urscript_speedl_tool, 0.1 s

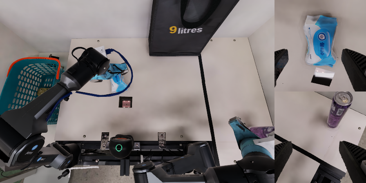R 386 491 -15, 56 77 31, 50 -1 -87, 87. L -128 573 251, -1 97 24, 96 -6 28, 94. Camera 827, -1 96 29, 100 1 0

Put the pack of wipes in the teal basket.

speedl(in_tool([-0.004, 0.019, 0.002, -0.08, 0.01, 0.08]), a=5) # right
rq_move(24) # right
speedl(in_tool([-0.004, 0.021, 0.001, -0.01, 0.00, 0.05]), a=5) # left
rq_move(0) # left
